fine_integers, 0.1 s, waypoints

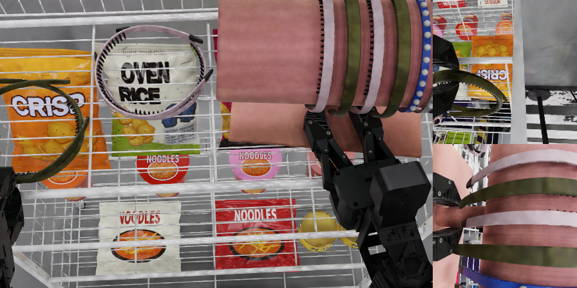R 589 -131 32, 97 19 -18, 19 -98 0, 26. L 484 263 22, 75 1 -66, 66 1 75, 20. Camera 230 19 772, 37 -1 -93, -2 -100 0
58889,-13146,3175,-23066,-2240,-19321,2565,48380,26257,2218,17065,17248,7855,1960

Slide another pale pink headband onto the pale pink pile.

58834,-13172,3182,-22999,-2199,-19405,0,48580,26253,3018,17584,17779,7236,2119
